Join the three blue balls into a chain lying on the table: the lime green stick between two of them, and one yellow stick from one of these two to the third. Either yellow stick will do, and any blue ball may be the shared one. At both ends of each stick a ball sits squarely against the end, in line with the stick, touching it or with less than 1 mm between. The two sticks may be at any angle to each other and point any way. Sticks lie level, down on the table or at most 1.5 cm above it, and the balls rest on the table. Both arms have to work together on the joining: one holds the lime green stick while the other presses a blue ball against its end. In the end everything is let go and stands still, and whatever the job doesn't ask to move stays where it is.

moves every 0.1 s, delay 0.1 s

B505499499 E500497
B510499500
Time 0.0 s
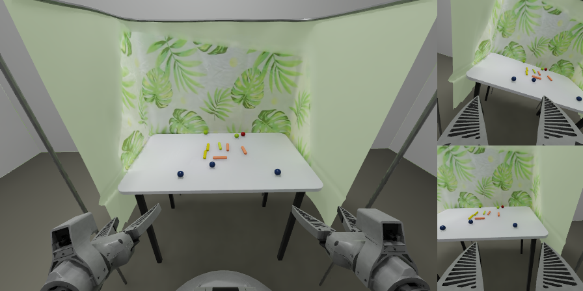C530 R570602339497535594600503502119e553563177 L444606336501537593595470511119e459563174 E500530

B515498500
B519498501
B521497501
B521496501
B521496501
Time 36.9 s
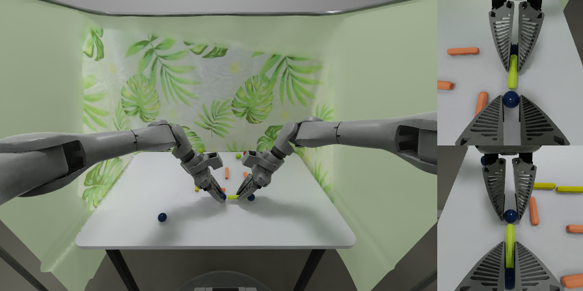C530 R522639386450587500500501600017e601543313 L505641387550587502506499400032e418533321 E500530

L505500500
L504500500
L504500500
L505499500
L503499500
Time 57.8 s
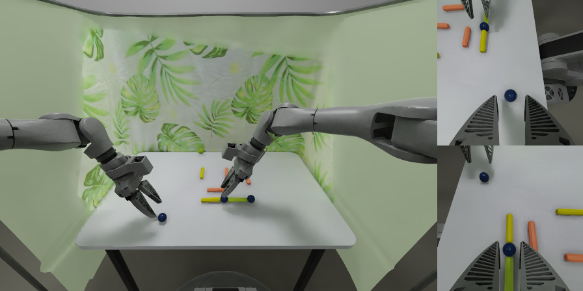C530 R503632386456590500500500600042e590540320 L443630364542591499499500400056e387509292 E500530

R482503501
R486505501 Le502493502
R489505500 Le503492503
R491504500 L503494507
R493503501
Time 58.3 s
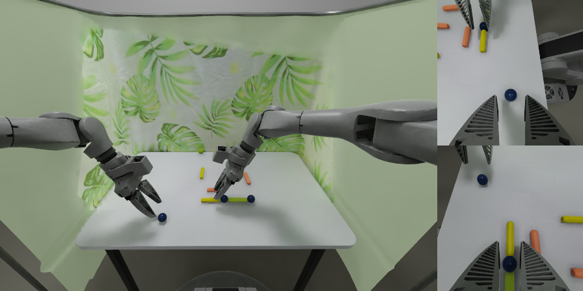C530 R497635386456590500499500600042e584542321 L443629365541591500499501400056e388508293 E500530

R494502501 L500502498
R494502501 L500502498
R494503501
R494503501
R496501501 Le503493503
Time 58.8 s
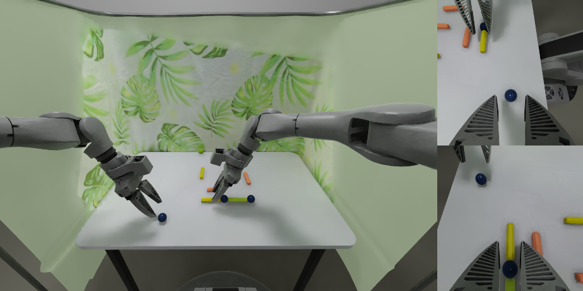C530 R495638386456590500500500600042e583543322 L443629364541591500499500400056e388508293 E500530

R497499501 Le503494503
R498498502 L500495506
R498497502
R498497502 L498504496
R498498501 L499503496
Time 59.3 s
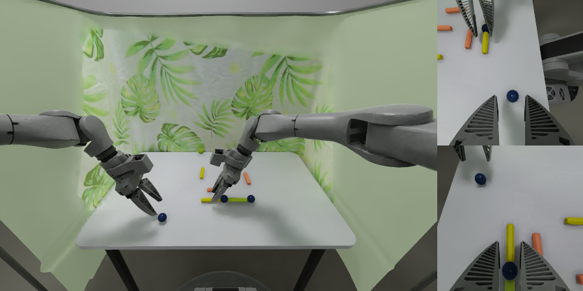C530 R495638386456590500500500600042e582543322 L443629364541591500499500400056e388506294 E500530

hold
hold
hold
hold
R498504500 L503511500500500499500
R497508500500500499500 L506519500
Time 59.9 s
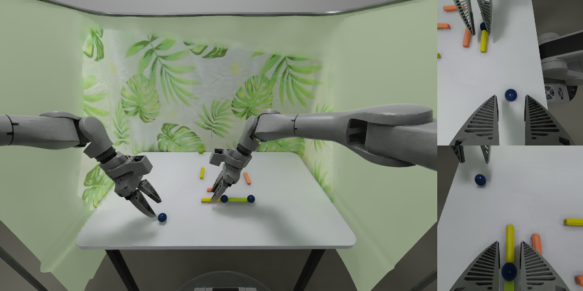C530 R494637387456590500499500600042e582544322 L444630365542591500499501400056e389507294 E500530

R497508499 L504520498
R499508499 L503517497
R500509499 L502515498
R500509499 L502514498
R500508499 L502511498
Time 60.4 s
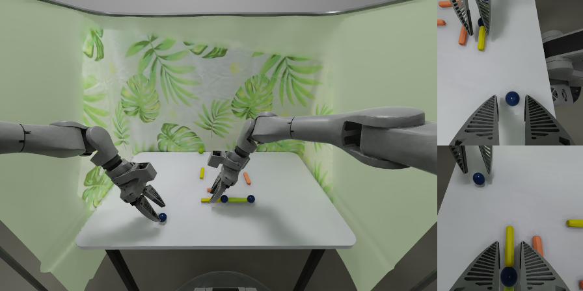C530 R493640387456590500499500600042e580545322 L446637365542591500499501400056e390509297 E500530

R501507500 L501509498
R501507499 L501508498
R501507499 L501508498
R501507499 L501508498
R501507499 L500508499
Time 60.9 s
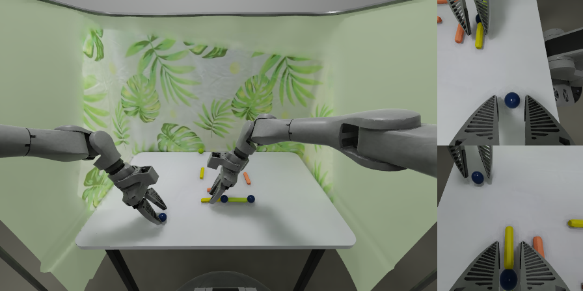C530 R492642387456590500499500600042e579546322 L447641365542591500499501400056e391511299 E500530

R502506499 L500507499
R502505499499501499460 L500505499500499499460
R502505499499501499460 L500503499500499499460
R502505498499501500479 L499502498500499500463
R503504497499500500484 L499501498499500500470
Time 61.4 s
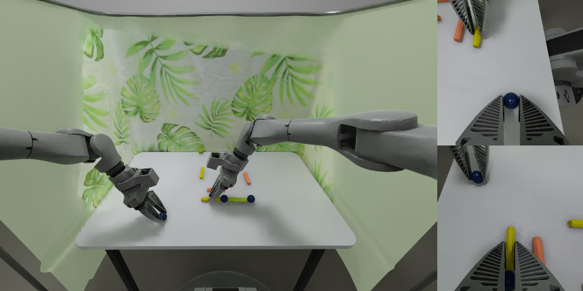C530 R492642387456590500500499600017e578546322 L447642365543590501500501400031e391512299 E500530

R503504497499500500484 L498501499499500501470
R502504497499501499484 L499501499500500500470
R502504497
R503504497
R503503497
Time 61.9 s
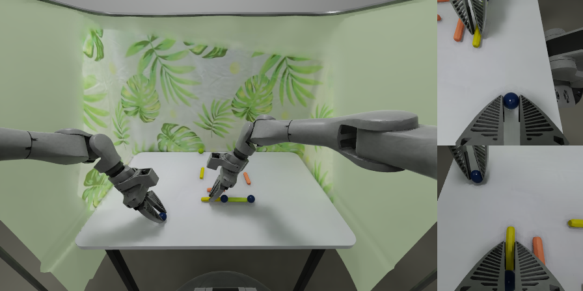C530 R492642387456590501500499600017e579546322 L447642365543590500500501400031e391511299 E500530

R502503497
R502503497
R503503497
R503503497
R502503497
R502503497
R503499497 L500487500
R503495497 L500473499
R502492499499500501490 L509469511500502501490
R501491500499501502490 L518474521501503502490
R499490500499501503490 L522479523501503502490
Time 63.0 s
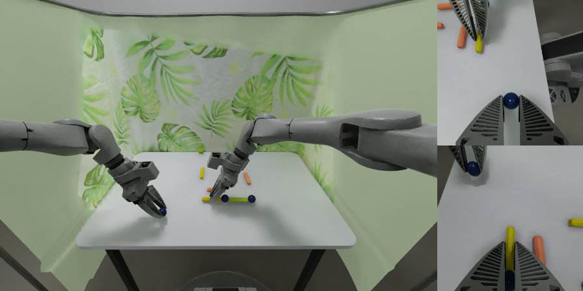C530 R493641387457590500500500600017e579546322 L449634366542591499497500400031e392508299 E500530

R499492501500501503490 L522488524500503501490
R499496501500501503490 L525495527500503501490
R498497501499501503490 L527501525499504501490
R498499500 L519502515499503501490
R499499499499500502490 L520503515499503501490
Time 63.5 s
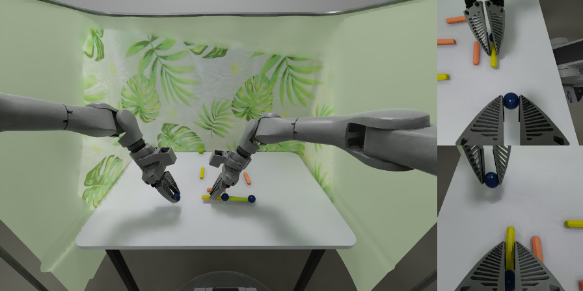C530 R493639387453589501501500600017e582546321 L461630379539592497491501400031e405507311 E500530

R498499498499500503490 L525501521499503500490
R499500499499500503490 L528501524500503500490e530511522
L520502515500502501490
L515509508499503501490
L514511508
